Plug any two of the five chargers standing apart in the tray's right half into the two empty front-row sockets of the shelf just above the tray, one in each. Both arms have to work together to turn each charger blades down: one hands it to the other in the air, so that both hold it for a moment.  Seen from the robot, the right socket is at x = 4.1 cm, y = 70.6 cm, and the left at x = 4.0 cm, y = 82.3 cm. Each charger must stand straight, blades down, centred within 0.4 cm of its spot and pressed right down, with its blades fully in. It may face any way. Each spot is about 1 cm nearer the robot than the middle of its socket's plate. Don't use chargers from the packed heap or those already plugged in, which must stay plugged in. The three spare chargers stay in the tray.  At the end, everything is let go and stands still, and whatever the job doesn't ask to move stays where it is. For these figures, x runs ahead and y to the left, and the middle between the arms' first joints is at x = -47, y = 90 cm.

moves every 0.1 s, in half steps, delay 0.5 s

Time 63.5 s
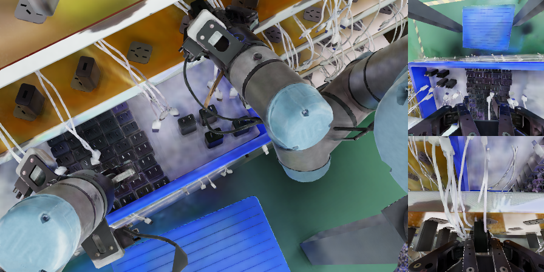C575 R496681356456546577413500451025 L460694286503593538411520459049

R566424413468508513500
R578426418444516522500
R584436428424522529500
R585448439411528534500
R584456446404530538500
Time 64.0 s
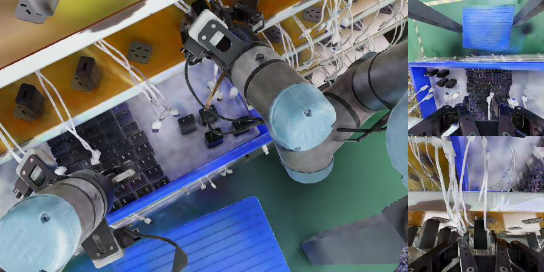C575 R498679354457547577413500451045 L460694286503593538411520459049

R582458450401532539500 L524506514495500503500
R581456452399532540500 L546510529490500503500
R579454453399532540500 L588520554483502507500
R578452454397532541500 L622528574480502509500
R576450455397534541500 L646536590476502511500
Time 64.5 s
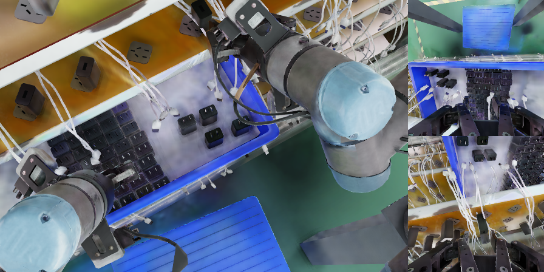C575 R508669344456563564411477462045 L460694286503593538411520459049

R574448456398534543500 L661540600473502513500
R572446457400534542500 L664556601473502513500
R572444460400534542500 L662570602474502515500
R572444460400534542500 L646600593479502512500
R571442463400534542500 L630628585483500510500
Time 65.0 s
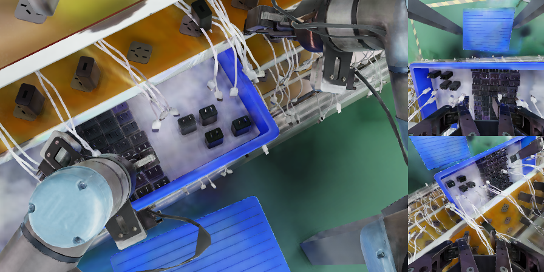C575 R521663338450580533414448497045 L469695292501595532411515458049

R564448467410530539500 L599634566488500507500
R555452472420526533500 L574634550493500504500
R538464481445518524500 L545600532
R524476489465512515500 L527566519
R513486495482508508500 L514538508
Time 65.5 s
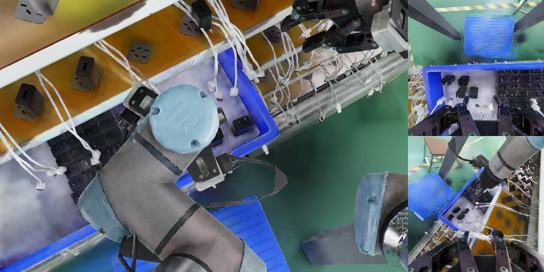C575 R533657331437577499429443541045 L493704308495598520409504458049

R506492499491504505500 L506520503
R502496499 L504508500
hold
L499496498
L499492498
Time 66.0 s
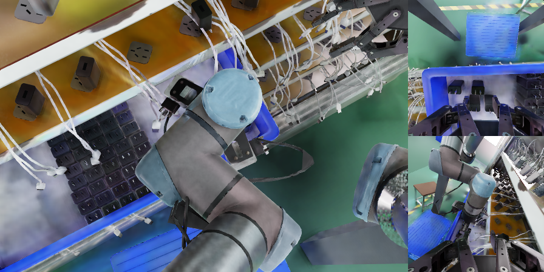C575 R540651328425563481444454569045 L503721315493598516409500458049

L497492499
L497492499
L497492499
L497496499
hold
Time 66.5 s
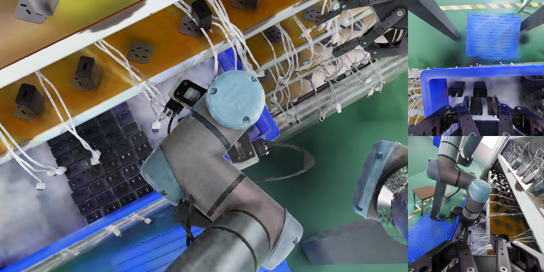C575 R541650327423561480446455571045 L504723315493598516409500458049

hold
hold
hold
hold
L501512502497500499500
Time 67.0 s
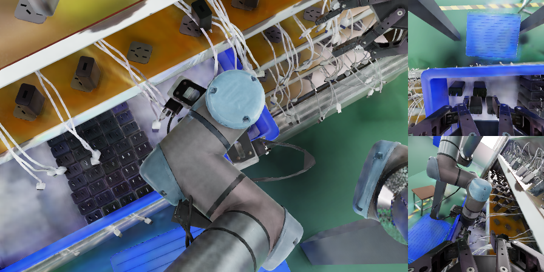C575 R541650327423561481446454571045 L504722315493598516409500458049

L502520499495502498500
L502538499492502498500
L503552501491504496500
L503564501494502497500
L503570501
L502564499
L500558500
L500542500
L499530498
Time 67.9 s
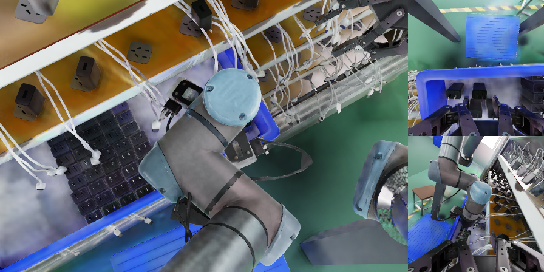C575 R541650327423561481446454571045 L504726315494599513409500459049

L499518498498500501466
L499512498498500501466
L499508498498500501466
L500506500
L500504500500500500477
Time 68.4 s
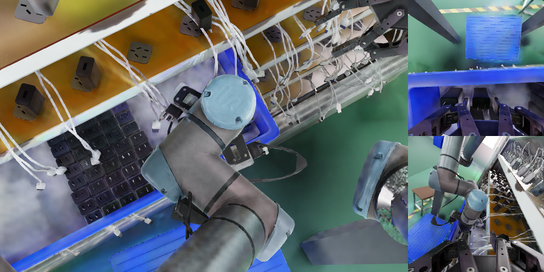C575 R541650327423561480446455571045 L504734315495599512409500459049

L500502500500500500479
L500502500500500500479
L500502500500500500479
L500474500
L500446500
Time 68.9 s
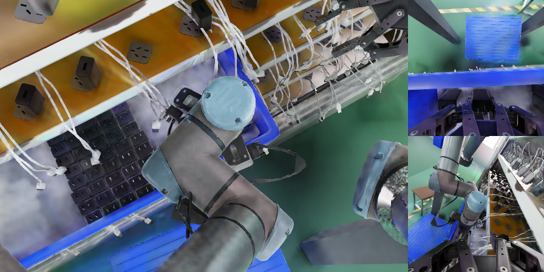C575 R541650327423561480446455571045 L504736315495599512409500459036

L499396498
L502350499503502498490
L495326496520502482490
L490316490537504468490
R484508493 L480332481556506453490
R469516485 L474348478568506441490
R440530471 L469364474578508434490
R418542459 L467372470582508429490
